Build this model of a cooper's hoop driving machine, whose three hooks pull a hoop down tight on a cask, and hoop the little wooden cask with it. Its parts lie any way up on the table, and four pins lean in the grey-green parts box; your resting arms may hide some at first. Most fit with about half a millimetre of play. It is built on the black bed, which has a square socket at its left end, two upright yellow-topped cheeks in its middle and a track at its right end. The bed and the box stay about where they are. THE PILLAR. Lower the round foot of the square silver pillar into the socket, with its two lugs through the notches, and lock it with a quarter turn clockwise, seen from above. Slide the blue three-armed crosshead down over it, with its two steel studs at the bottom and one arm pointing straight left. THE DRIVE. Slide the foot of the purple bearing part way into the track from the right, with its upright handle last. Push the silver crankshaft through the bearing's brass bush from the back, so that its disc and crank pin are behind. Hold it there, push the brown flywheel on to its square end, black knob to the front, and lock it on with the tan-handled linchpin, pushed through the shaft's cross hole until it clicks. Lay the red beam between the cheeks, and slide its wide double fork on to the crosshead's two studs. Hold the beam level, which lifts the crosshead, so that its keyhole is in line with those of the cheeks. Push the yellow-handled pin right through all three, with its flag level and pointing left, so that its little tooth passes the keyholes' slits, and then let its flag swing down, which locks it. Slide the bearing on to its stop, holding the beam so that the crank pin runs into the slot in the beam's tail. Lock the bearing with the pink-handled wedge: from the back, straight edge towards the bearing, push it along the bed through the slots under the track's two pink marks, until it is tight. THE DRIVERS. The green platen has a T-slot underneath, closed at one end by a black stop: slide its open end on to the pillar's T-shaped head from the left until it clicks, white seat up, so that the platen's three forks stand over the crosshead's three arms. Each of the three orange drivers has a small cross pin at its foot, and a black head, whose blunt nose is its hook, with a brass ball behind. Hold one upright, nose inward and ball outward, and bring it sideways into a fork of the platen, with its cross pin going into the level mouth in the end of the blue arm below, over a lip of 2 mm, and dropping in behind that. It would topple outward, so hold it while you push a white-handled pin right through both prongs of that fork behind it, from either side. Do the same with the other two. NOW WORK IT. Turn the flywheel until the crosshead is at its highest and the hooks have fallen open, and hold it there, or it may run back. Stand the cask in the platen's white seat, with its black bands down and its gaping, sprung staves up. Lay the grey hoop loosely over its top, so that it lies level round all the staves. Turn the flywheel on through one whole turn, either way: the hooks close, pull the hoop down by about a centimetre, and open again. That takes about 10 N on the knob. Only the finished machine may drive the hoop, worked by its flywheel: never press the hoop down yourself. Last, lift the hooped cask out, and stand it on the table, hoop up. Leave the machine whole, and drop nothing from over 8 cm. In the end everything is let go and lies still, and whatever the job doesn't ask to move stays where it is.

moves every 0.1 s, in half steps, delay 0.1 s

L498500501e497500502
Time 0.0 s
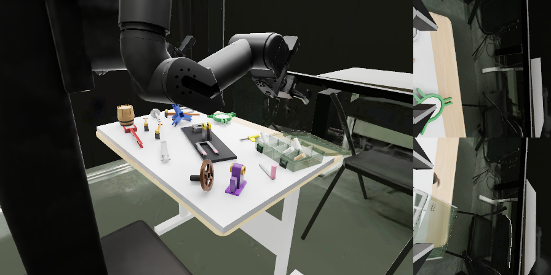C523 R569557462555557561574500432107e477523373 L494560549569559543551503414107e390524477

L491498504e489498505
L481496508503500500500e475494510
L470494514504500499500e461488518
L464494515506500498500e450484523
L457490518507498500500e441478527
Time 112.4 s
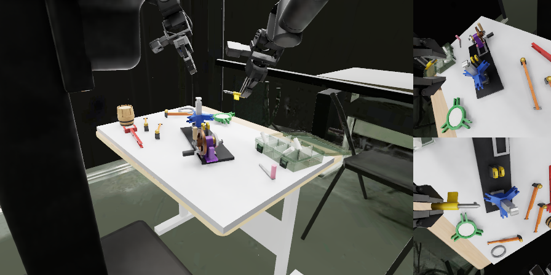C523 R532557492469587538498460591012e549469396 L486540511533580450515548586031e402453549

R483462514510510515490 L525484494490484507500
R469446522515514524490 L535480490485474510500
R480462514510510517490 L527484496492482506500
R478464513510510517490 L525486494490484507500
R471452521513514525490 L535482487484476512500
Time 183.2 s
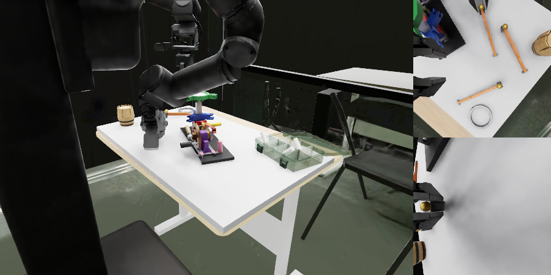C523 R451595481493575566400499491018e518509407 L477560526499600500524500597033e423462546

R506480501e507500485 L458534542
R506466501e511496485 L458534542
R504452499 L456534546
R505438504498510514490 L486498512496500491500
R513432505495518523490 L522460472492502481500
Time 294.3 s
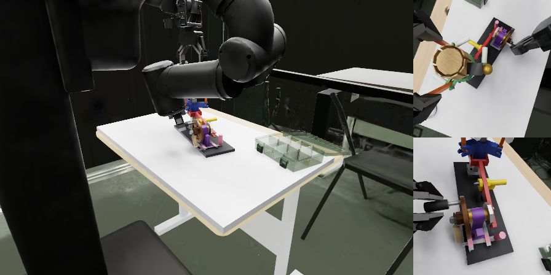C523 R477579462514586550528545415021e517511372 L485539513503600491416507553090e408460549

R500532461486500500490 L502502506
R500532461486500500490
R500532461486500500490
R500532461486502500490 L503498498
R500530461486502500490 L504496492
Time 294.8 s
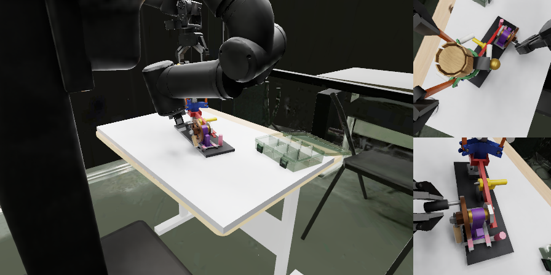C523 R477579462514586550528545415021e517511372 L485540515503600491415508552098e407460549

R500530461486502500490 L502494486
R500532461486500500490 L503494483
R500530461486500500490 L502488486
R500530461486500500490 L500482490
R500530461486502500490 L501480494
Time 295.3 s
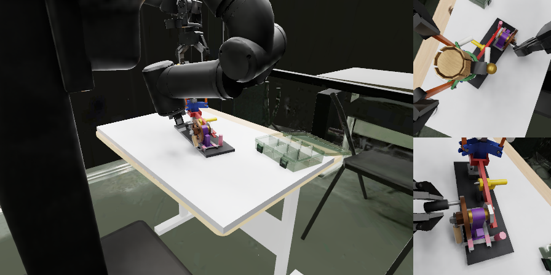C523 R477579462514586549528544415021e517511372 L485538513504600491415508552098e408460549

R498530462486502500490 L502478496
R498530462486502500490 L500458497
R498530462486500500490 L502438499
R498530462486500500490 L504456502
R498530462486500500490 L503484500
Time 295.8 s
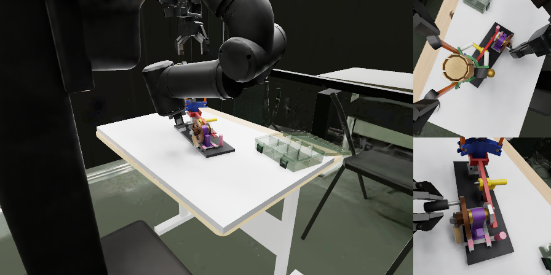C523 R477579462514586549528544415021e517511372 L486529512503600491415508552098e407457549

R498530462487500502490
R498530462487500502490
R498530462486502500490
R498530462486502500490
R498530462487500499490
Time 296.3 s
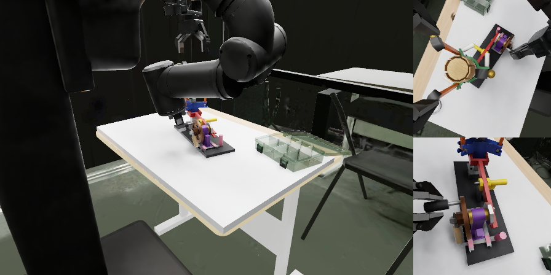C523 R477579462514586549528544415021e517511372 L486528512504600491415508552098e407457549

R499530464487500499490
R499530464486500500490
R498530462486500500490
R498530462487502502490
R499530464488502501490
R499530464487500499490
R498530462486500500490
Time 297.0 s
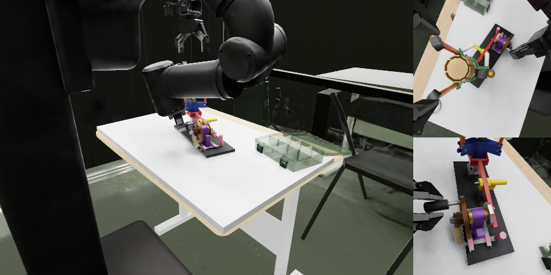C523 R477579462514586549528544415021e517511372 L486528512504600491415508552098e407457549

R498530462486500500490
R500526468486496500490 L521496522491508494460
R499522474486492500490 L540490546483514490460
R498520472488496501490 L532492541490506493460
R500518476490496500490 L527504542489508491460
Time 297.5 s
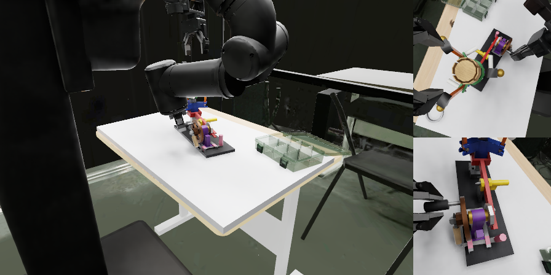C523 R477580462512587548530543415021e518511373 L489527517507598484418515556064e408457549

R498514480490494500490 L529514551484516487460
R499512481490494500490 L526516558486510490460
R498510484491492501490 L515528553488510489469
R498508490493492500490 L509540555482514485483
R499506491494494499490 L502540552485510489500
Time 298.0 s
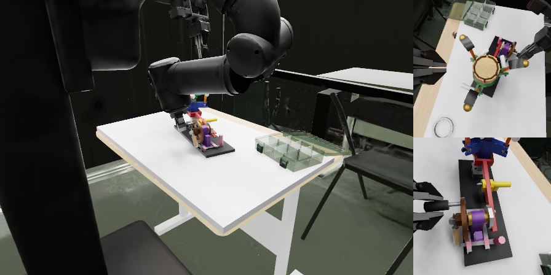C523 R477579462510588547535541416019e520509373 L495531528515594469428532562001e413459548

R498504494496494501490 L494546543488510489500
R498502497494492502490 L488554538485514486500
R498500497496492501490 L483552534485510489500
R498502497 L477550523485510489500
R497502495 L473556517484512484500
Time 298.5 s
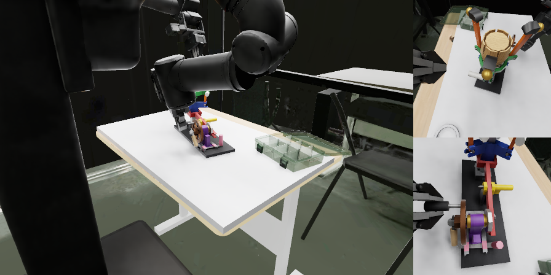C523 R477579462508589545540539417017e522508375 L492543539521587455441548565000e419466546

R497504495 L475550510485510486500
R497504495 L469546495484510484500
R497504495 L458548483483512483500e470510502
R497504495 L456546482486510488500e469506505
R497504495 L449542473489512488500
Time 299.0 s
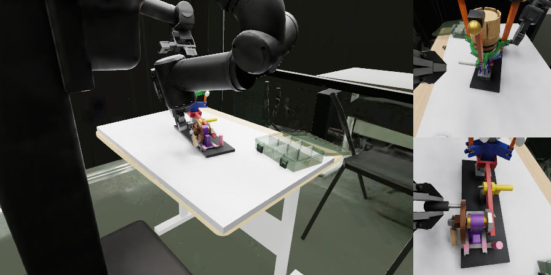C523 R477579462507589545540539417017e523508375 L485555539529576441456565562000e418472545

R497502495 L451534459487512482500
R498502497 L455530463489510488500
R498502497 L465520464490508493500
R498502497 L470512460489508488500
R498502497 L481512462494504495500
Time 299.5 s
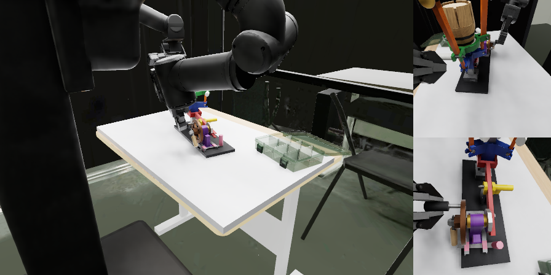C523 R477579462507589545540539417017e523508375 L476561531533565432471576558000e408474545

R498502497 L497508468
L511500470
L510500473
L506502484
L505500489
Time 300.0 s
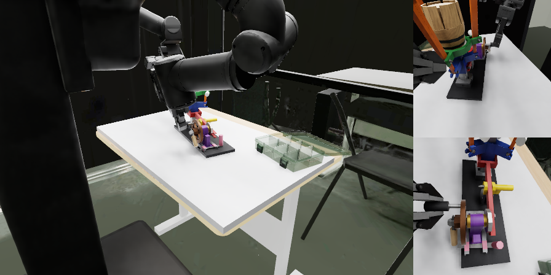C523 R477579462507589545540539417017e523508375 L476562524533564431472577558000e405476545

L505500489
L507500485
L507502485
L506502484
L504500485
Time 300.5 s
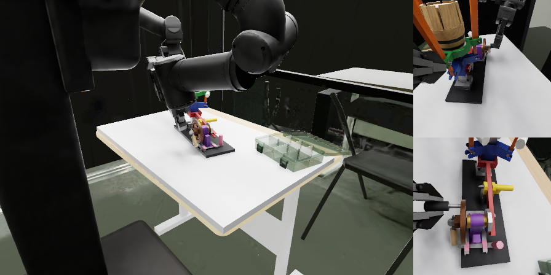C523 R477579462507589545540539417017e523508375 L477562522533564431472577558000e405476545

L506500484
L507500485
L505498487
L505496487
L505496487
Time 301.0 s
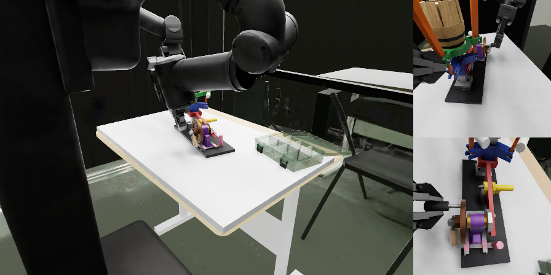C523 R477579462507589545540539417017e523508375 L477562521533565432471576558000e405476545

L504498488
L504498488
L504496488
L504496488
L504496488
L504498488
L504498488
L503498490
L503498490
L503498490
L503498490
L503498490
L503498490
L503498493
L503498493
L503498493
L503498493
L503498493
L503498493
L503498493
L501498494
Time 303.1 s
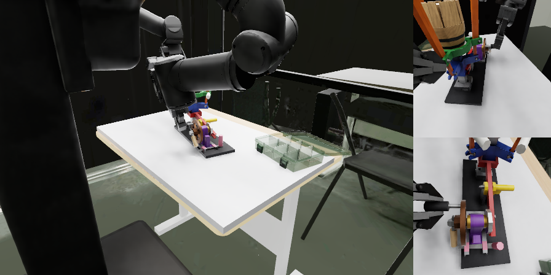C523 R476579462507589545540538417017e523508375 L478562520533564431472577558000e405477545

hold
hold
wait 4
R502500499 L502502499
R502500496500502500490 L504502495500502500500
R503500490500504500490 L509500491500504500500
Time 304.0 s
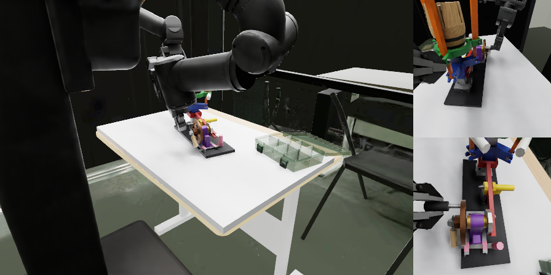C523 R476579462507589545540538417017e523508375 L478562519533564431472577558000e405477544

R504500488500506500490 L512500486499506498500
R504502485 L517498483499506498500
R503502483498506501490 L516498481
R504500485498506501490 L517498483500506500500
R502502486499506498490 L516498484499506498500
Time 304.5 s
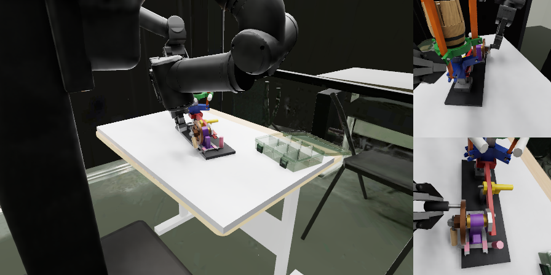C523 R477579459509589545537539416017e522508372 L480562517531564430474576559000e408477544

R504502485 L517498483499506498500
R502502486498504501490 L516498484
R504502488498506501490 L518498485500506500500
R504502488500506500490 L517498486
R503502490 L514496488
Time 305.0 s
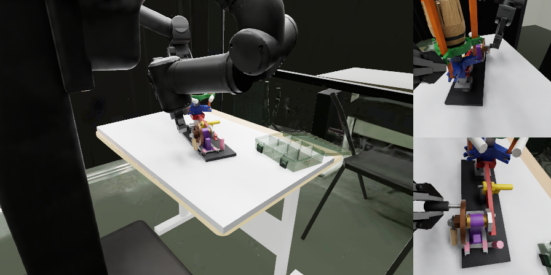C523 R478579456511589544533539414017e521508370 L483562514527565429477576560000e413478544

R503502490498504501490 L512496489497502500500
R502502489 L515496487497504500500
R503502490 L514498488
R503502493499504498490 L510496490
R503500493 L509498491499502498500
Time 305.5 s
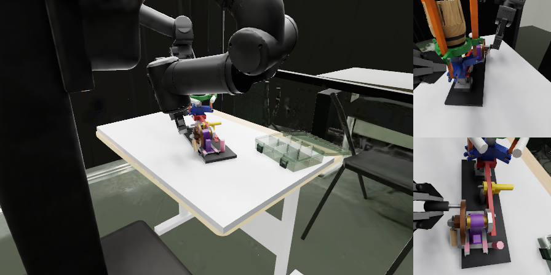C523 R478579455512589544531539413017e520508369 L485562512526564428478577560000e416479543

R501502494 L510498493
R500502497 L508496494
L507496495
L505496497
L505498497
L505498497
L505496497
L505496497
L505498497
L505498497
L505496497
L505496497
L505498497
L523486518508500501500
L539476541516500506500
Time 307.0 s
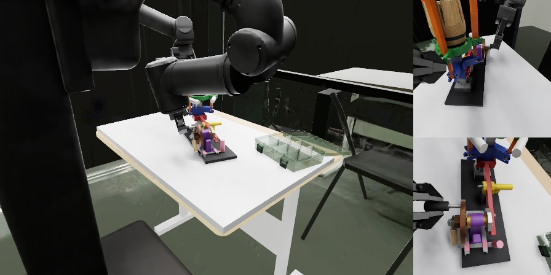C523 R478579454513589544530538413017e520508369 L486562512525565428478576561000e417478543

L535478536514500502500
R500502500 L534472535514498502500
R500504503 L537462538519498506500
R500504503 L550448543521498505500
R499506506 L544440528521500505500
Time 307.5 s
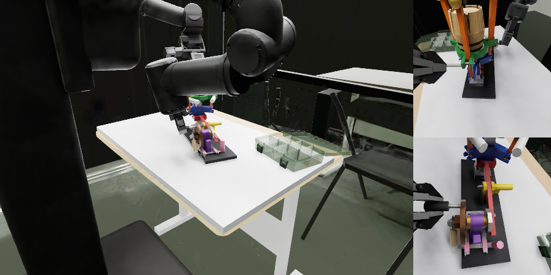C523 R478579455513589544531538413017e520508369 L495555520521575437475566571000e425473543

R499508506 L538436512522500507500
R499510506 L537432503522498507500
R500506503 L523458505514498502500e513458505
R500506503 L509462491514500502500e500456510
R498510504 L498456480520500508500
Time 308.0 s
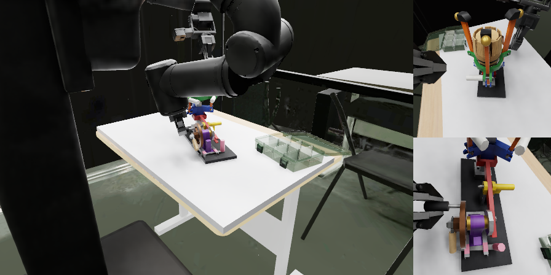C523 R478581456513589544531538413017e519509370 L503541520518584449471554579000e431464543

R499512506 L504440470522500507500
R500508503 L502466486515500504500
R500504500 L490474475515500504500
R498504501 L480474461519498506500
R498506501 L475464447520500508500
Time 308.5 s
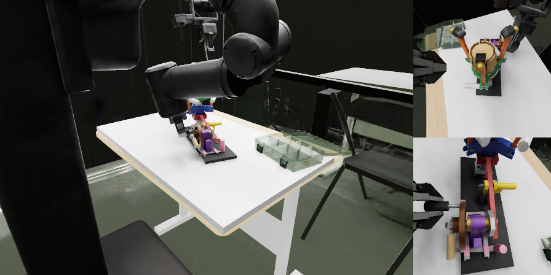C523 R477583456513589544531538413017e519510371 L503532514514591461469541586000e429457545

R498504501 L483480473513500505500
L480492475511502502500
L474498477515498504500
L473496468513500505500
L478498476511500505500
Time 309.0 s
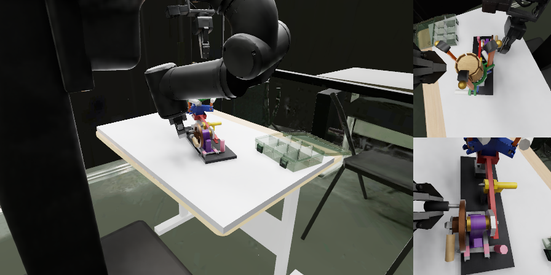C523 R477583456513589543531538413017e518510371 L497527502509596474467527590000e425452547

L484498487507500503500
L487502492506500501500
L488504496507498503500
L487504495507498503500
L489502495506498501500
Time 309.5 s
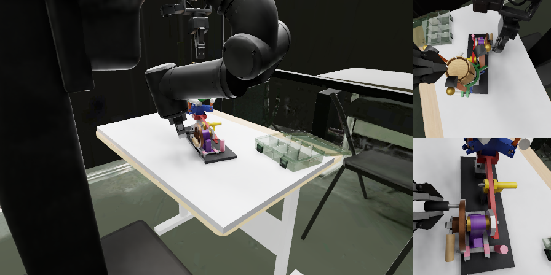C523 R477584456513589543530538413017e518510371 L493527498507598479467522592000e424451547

L490504497506498501500
L490504497506498501500
L492504499
L495502503
L499502508
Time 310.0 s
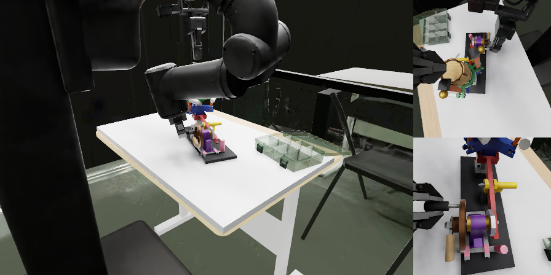C523 R477584456513589543530538413017e518510371 L491527495507598482467519592000e424451547

L501502509
L500502507
L500502507
L500502507
L501502509
L501502509
L500500507
L500500507
L502500506
L501502504
L501502504
L502500506
L501500504
L501500504
L501500504
L501500504
L501516504
L501532502
L499538498
L499536498
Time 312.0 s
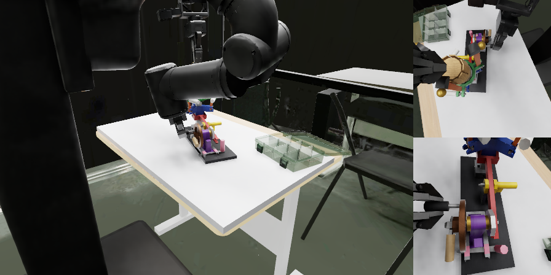C523 R477584456513589543530538413017e518510371 L491531496507598483466518592000e423452547

L496520508
L493508517
L493502525
L492502527
L492500527
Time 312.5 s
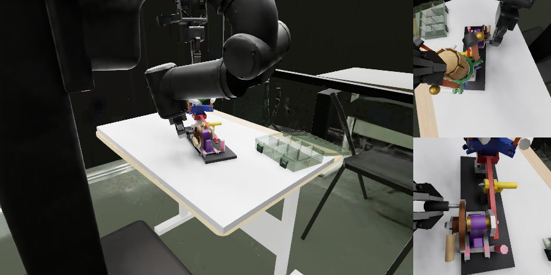C523 R477584456513589543530538413017e518510371 L489534498507598483466518592000e423454547

L492500527
L493500525
L493500525
L496486512
L501474504
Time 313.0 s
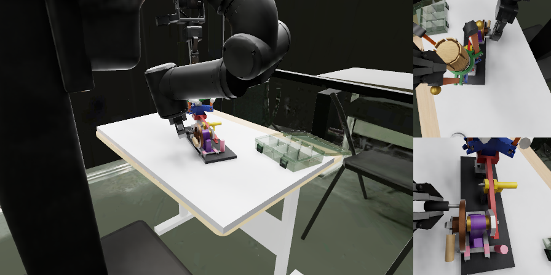C523 R477584456513589543530538413017e518510371 L487534504507598483466518592000e419453548

L502460496
L505452497
L501452522503502500500
L495456548504504499500
L493482566504502499500
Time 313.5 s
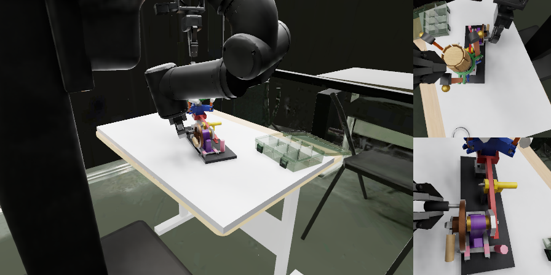C523 R477584456513589543530538413017e518510371 L486525506505598484467517593000e418449548

L491506570504502499500
L490518569503502500500
L488528562503502500540
L489536561503502500540
L487540558503502500540
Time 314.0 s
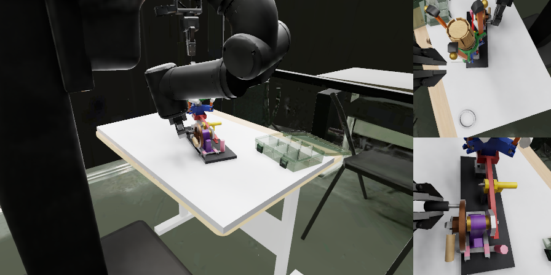C523 R477584456513589543530538413017e518510371 L484528522505599487471514595017e414449549

L489544557503502500540
L489546554503502500540
L491546553504502502540
L491548550504502502531
L492550547501504502518
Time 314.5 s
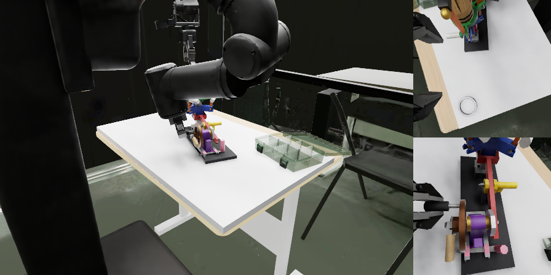C523 R477584456513589543530538413017e518510371 L481539537504599490473510596085e415454549

L489552547501504502508
L491552546
L491556543503502500500
L490556541504504502500
L490556539e517510496
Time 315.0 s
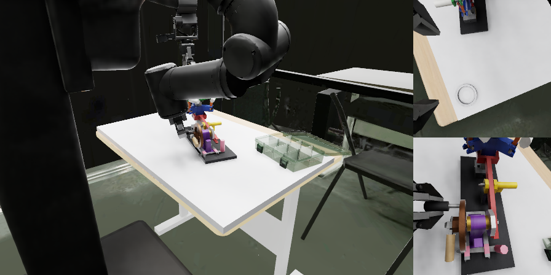C523 R477584456513589543530538413017e518510371 L478553549503600493477508597098e417460548

L492558540503502500500e519510496
L487560544505504504500
L489562537
L488564535504502502500
L487564536504502502500
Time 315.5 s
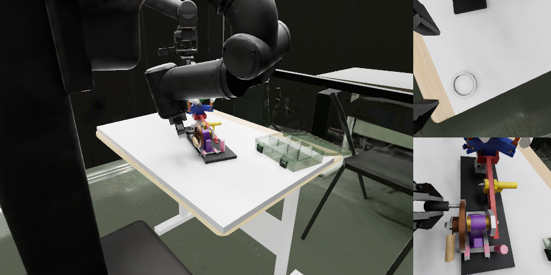C523 R477584456513589543530538413017e518510371 L477566558502600495479506598098e421463546

L488566531502504503500
L490562527
L491554521502502503500
L491542519
L494534512503502500500
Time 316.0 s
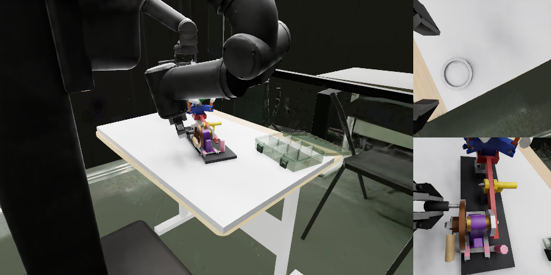C523 R477584456513589543530538413017e518510371 L476581566501600498482503598098e427471543

L494530509
L495524506
L496520505
L496516505
L495516503501502502500
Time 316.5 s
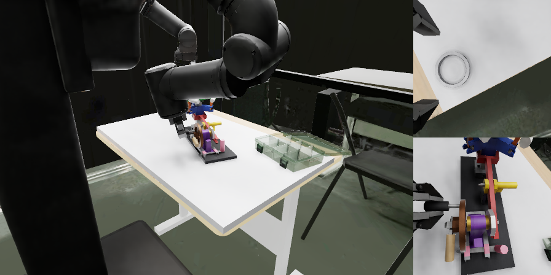C523 R477584456513589543530538413017e518510371 L475587568501600499483502599098e430475541

L496516505
L498516504
L497512502
L497506502
hold
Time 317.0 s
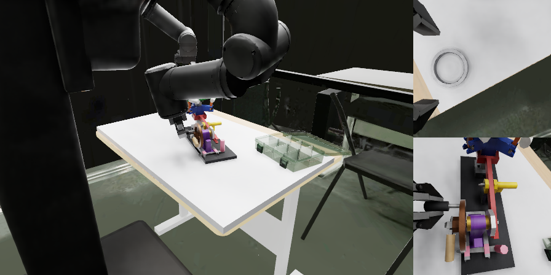C523 R477584456513589543530538413017e518510371 L475590569501600499484501599098e432477539

hold
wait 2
L497516500e507512493
L496544498e518532477
L492552496e522538472
L492530496e513522484
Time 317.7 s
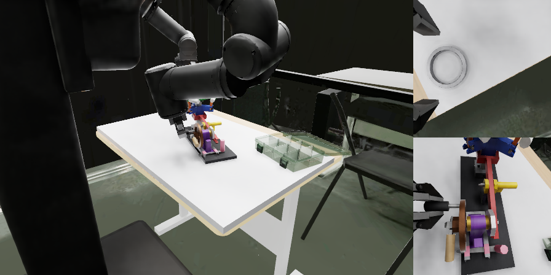C523 R477584456513589543530538413017e518510371 L475595569501600499484501599098e433480538

L496508501
hold
hold
hold
L500516500
L500534500
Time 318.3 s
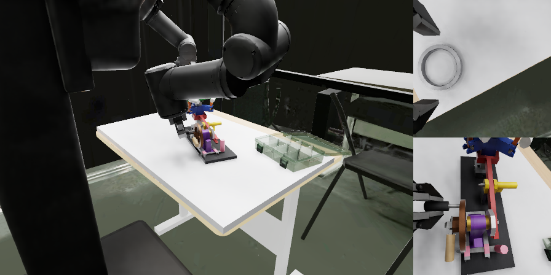C523 R477584456513589543530538413017e518510371 L474598569501600499484501599098e435482535

L496528498501500502460
L494510499501500502460
L497500502501500502460
L500500503501500502460
L500500503501500502460
